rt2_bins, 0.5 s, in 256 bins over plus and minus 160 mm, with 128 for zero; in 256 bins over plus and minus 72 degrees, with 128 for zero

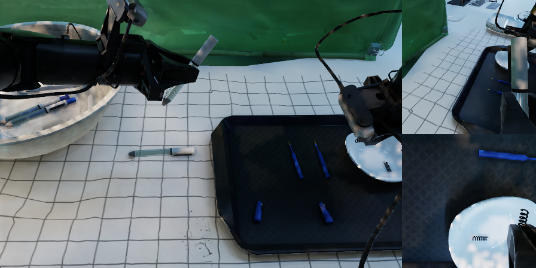R 402 -268 87, 16 -2 -99, 97 16 16, 5. L 411 57 220, 34 -89 -30, -92 -38 8, 13. Camera 9 48 518, 67 -3 -74, -1 -100 3

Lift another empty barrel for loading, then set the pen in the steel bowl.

0 135 176 174 114 104 161 255 128 128 128 128 128 128 255
